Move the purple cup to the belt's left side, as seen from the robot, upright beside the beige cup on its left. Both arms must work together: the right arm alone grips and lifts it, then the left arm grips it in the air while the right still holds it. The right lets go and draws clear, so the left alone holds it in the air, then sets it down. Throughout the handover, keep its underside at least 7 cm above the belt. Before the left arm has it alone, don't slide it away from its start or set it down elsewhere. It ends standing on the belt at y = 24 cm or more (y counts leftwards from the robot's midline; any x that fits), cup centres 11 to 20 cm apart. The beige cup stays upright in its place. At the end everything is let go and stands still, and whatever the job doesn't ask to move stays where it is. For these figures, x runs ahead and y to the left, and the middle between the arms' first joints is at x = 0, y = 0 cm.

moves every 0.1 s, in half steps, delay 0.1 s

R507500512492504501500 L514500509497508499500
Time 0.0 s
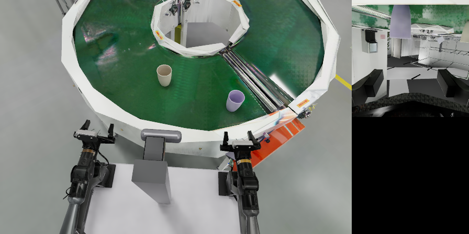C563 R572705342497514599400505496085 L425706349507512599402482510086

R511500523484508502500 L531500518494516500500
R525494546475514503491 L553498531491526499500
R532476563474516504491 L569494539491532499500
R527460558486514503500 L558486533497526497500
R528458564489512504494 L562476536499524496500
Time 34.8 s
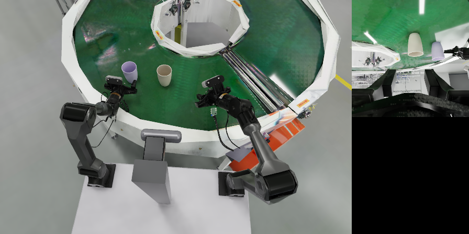C563 R535686377454561565415492448044 L441720419516526595402497518084

R513522527500502489500 L489530489487498501500
R513522527500502489500 L491540493487498499500
R512522525501502491500 L491538495487496499500
R512522525501502491500 L491536495488496498500
R513522527501502491500 L491536495489498500500
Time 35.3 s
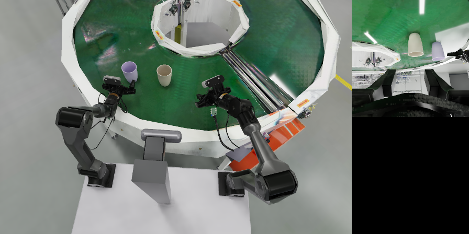C563 R535686377454561565415492448044 L441718417517525595402497518084

R515522526500504489500 L490536496488496498500
R515522526500504489500 L490534497488496498500
R515522526500504489500 L492534497489498500500
R513522527500502489500 L490534497489496500500
R513522527500502489500 L492534497489496500500
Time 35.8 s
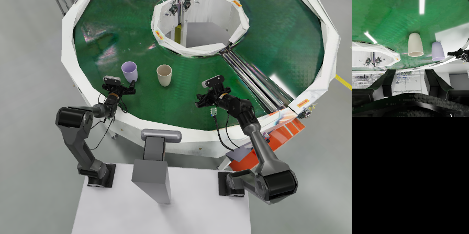C563 R535686377455561565415492448044 L441718416517526595402497518084

R513522527500502489500 L492534497489496500500
R512522525501502491500 L490534497488496498500
R512522525501502491500 L490534497489498500500
R513522527500502489500 L492534497489498500500
R515522526500504489500 L492534497489498500500
R515522526501504491500 L492534497488498498500
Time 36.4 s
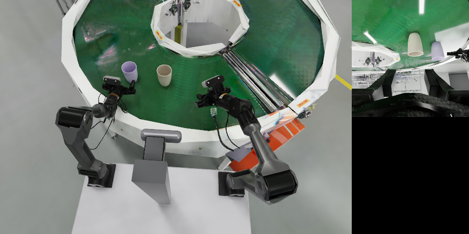C563 R535686377454561565415492448044 L441718416517526595402497518084

R515522526500502489500 L492534497488496498500
R513522527500502489500 L492534497489496500500
R513522527501504491500 L492534497489498500500
R513522527501504491500 L490534497488496498500
R513522527501504491500 L490534497488496498500
R514522525500502489500 L490534497489496500500
R514524525500502489500 L490534497489496500500
R512524525500502489500 L490534497489496500500
R512524525498502490500 L490534497489496500500
R514524525498502490500 L490534497489496500500
R514524525498502490500 L490534497488496498500
R514524525498502490500 L490534497489496500500
R514524525498502490500 L490532497489498500500
R512524525498502490500 L492532497489498500500
R512524525498502490500 L492532497489498500500
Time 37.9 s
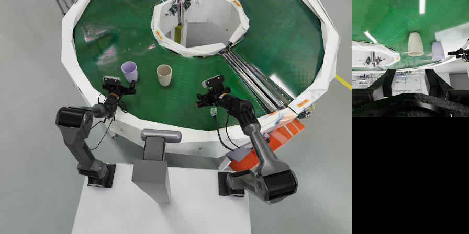C563 R535686377455561565415492448044 L441718416516526595402497518084

R511520523501502491500 L495530498491498499500
R511516522501502491500 L495530498491498499500
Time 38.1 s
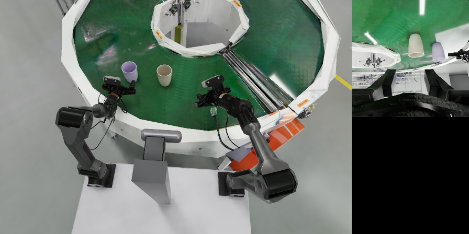C563 R535687378455561565415492448044 L441718416516526595402497518084

done
